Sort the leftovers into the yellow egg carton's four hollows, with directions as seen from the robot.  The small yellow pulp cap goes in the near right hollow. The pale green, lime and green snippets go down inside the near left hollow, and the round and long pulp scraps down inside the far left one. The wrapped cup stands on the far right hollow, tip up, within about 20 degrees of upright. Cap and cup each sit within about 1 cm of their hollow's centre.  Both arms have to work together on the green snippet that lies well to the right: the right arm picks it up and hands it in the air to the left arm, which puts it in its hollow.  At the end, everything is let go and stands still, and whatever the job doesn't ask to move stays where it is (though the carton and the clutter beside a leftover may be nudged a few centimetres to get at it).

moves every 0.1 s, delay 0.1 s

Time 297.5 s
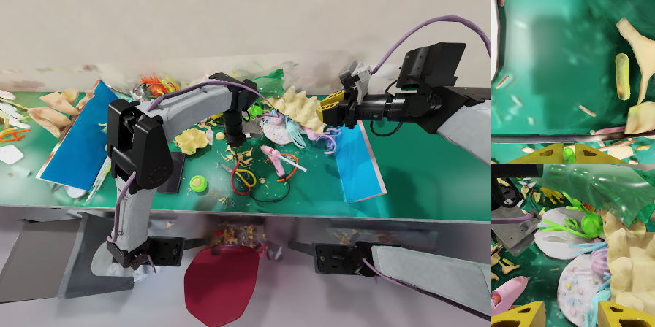C566 R550582328430549553560499580029 L487631331500600498523498403005

L439473494500487500500
L423476493500480500500
L419482494501478500500
L425486497502478500500
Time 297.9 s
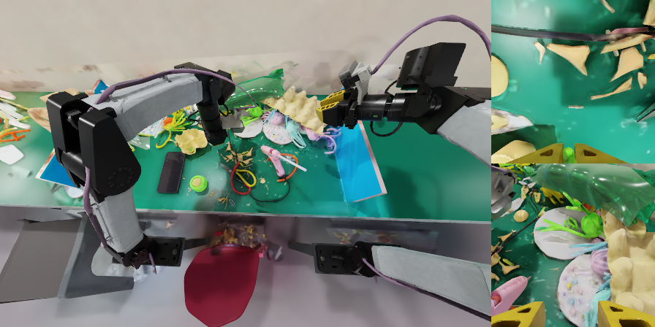C566 R550582328430549553560499580029 L467623328499600496537497407005

L440495498503485499500
L451501499503490500500
L468512500502496500500
L480519503
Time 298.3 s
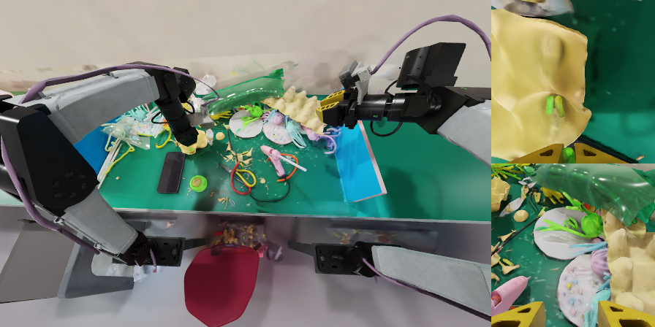C566 R550582328430549553560499580029 L445621326500600496555497416005

L492524504503502500500
L497524505503502500500
L500520507503502500500
L501516508503502500500
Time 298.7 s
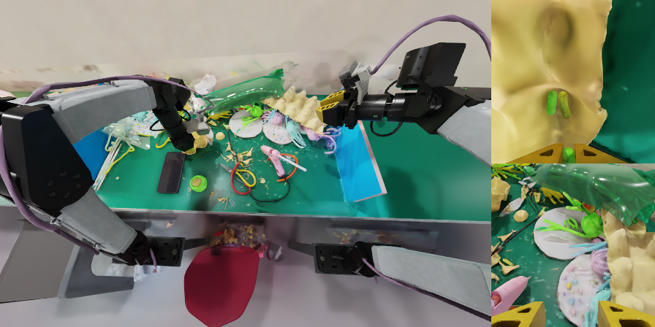C566 R550582328430549553560499580029 L442628325500600496555497416005

L501512506
L500510503
L499509502
L499508501
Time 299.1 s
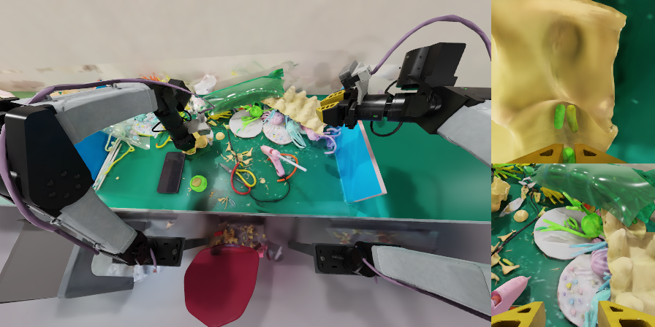C566 R550582328430549553560499580029 L442629327501600499554499416005

L499508500
L499508500
L498507499
L498506499
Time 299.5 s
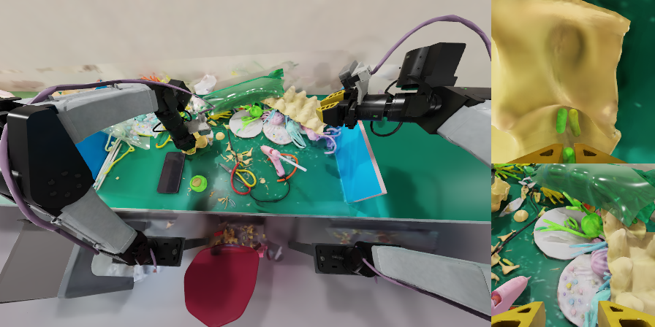C566 R550582328430549553560499580029 L442630327501600499553499415005

L499503499
hold
hold
hold
L499491500500499500514
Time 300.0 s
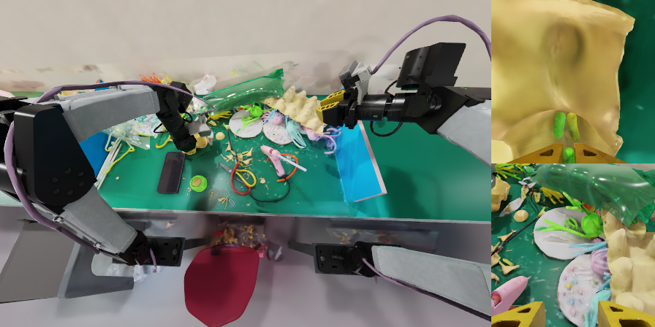C566 R550582328430549553560499580029 L442632327500600498553498415005

L499483500500499500510
L505467498500499500505
L511452496
L533457485502508495500
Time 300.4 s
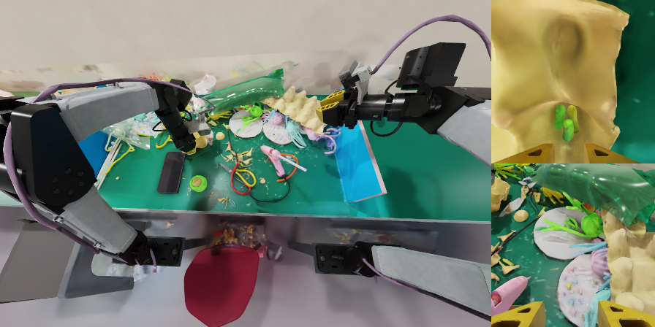C566 R550582328430549553560499580029 L442628327500600498553498415015

L553467471502517490500
L568480461502526485500
L573489459501531481500
L571495464502534478500
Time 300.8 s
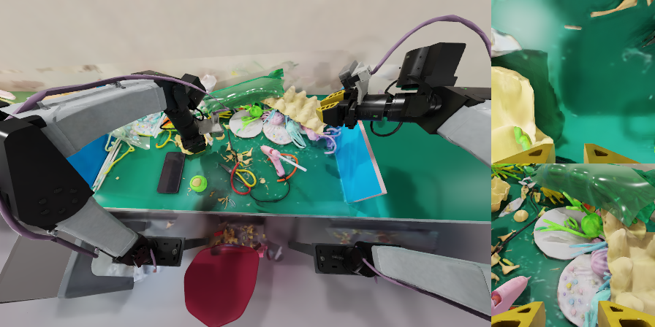C566 R550582328430549553560499580029 L458622320506600498536496407015

L572495470504535476500
L576493471505535474500
L580491471506535473500
L580491471505530476500
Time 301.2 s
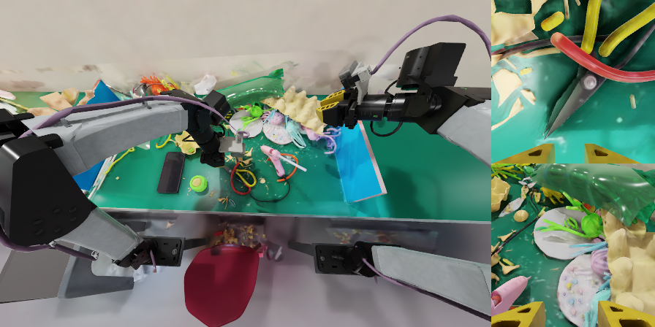C566 R550582328430549553560499580029 L479626308521597491500491400015

L577493471504525479500
L566500476502515485500
L556506482501507490500
L541507492500501492500
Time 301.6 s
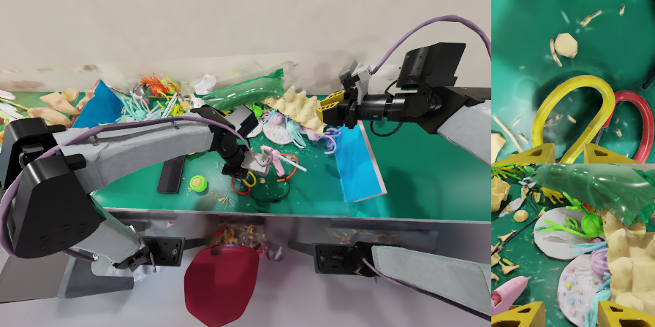C566 R550582328430549553560499580029 L500627297532594487473496404015

L531506499501498493500
L522502503501498493500
L517501503500498494500
L512499502500498495500
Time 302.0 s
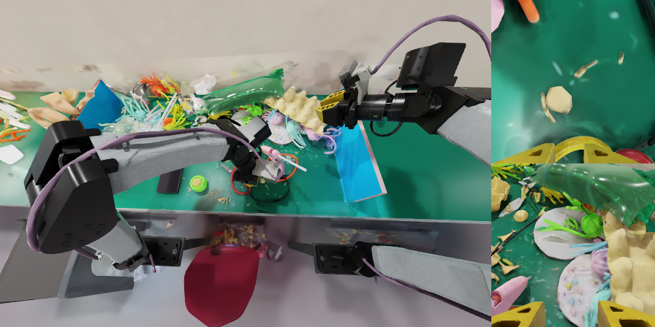C566 R550582328430549553560499580029 L507632295535593487471498404015

L509498501499498496500
L508497500499499497500
L506497498498499497500
L506497498498499497500
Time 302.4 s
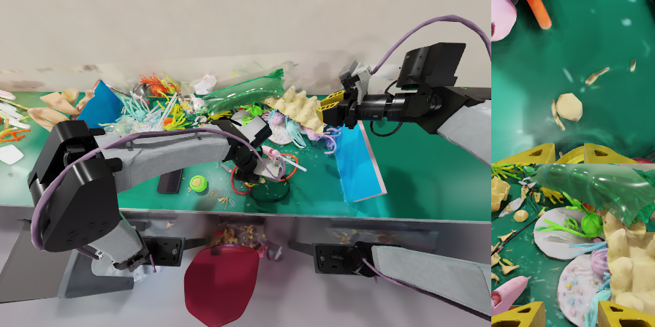C566 R550582328430549553560499580029 L508632296536593488472499404015

L506496498498499497500
L505496498498500497500
L504497499
L504497499
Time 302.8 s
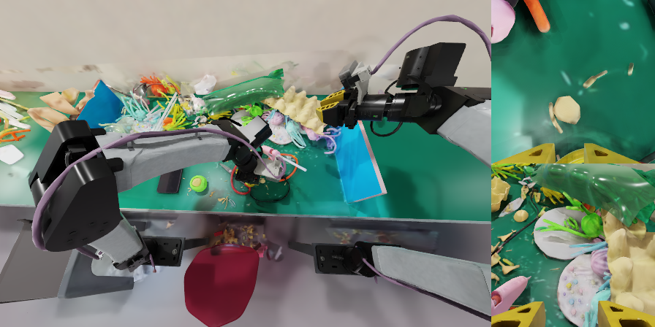C566 R550582328430549553560499580029 L508632295537592487473497404015

L503498500
L502498501
L501498501
L501499501
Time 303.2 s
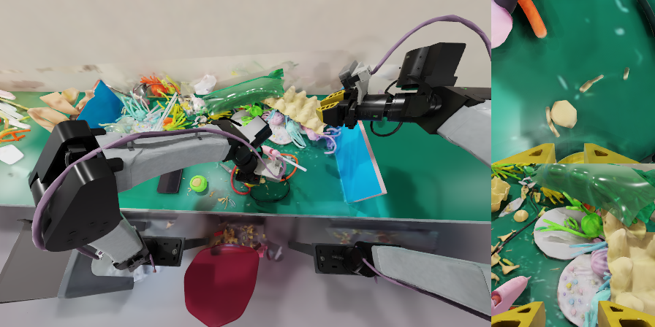C566 R550582328430549553560499580029 L509632295538592486473496404015

L501499502
L501499502
hold
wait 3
L503506500501500501513
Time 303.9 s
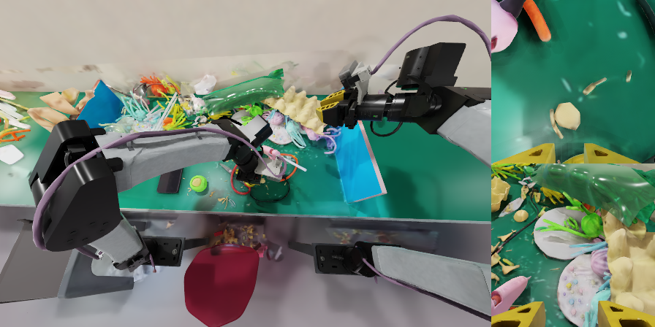C566 R550582328430549553560499580029 L509631295538591486473497404015

L508511500501500501513
L510515499501500501507
L511515500
L508513501
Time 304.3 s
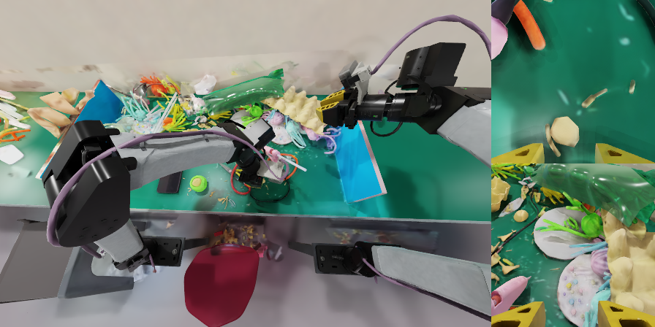C566 R550582328430549553560499580029 L511635294538591485472496404027

L506511502
L503510503
L501510502
L498509502
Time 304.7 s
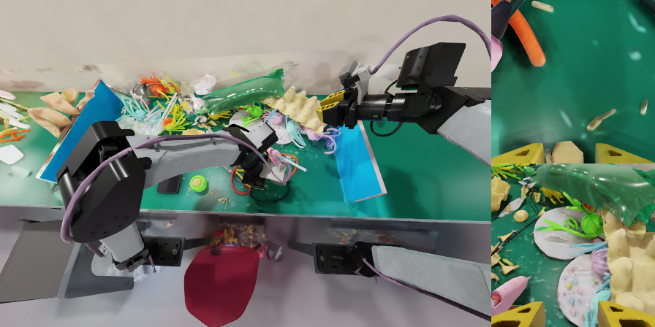C566 R550582328430549553560499580029 L514638295539591486472497404027

L497507500
L495507499
L495506499
L494507498
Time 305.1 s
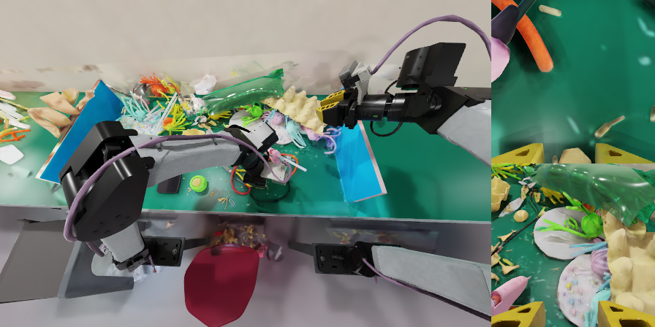C566 R550582328430549553560499580029 L515638295540591486472498404027

L494507498
L494506498
L494506498
L494506498
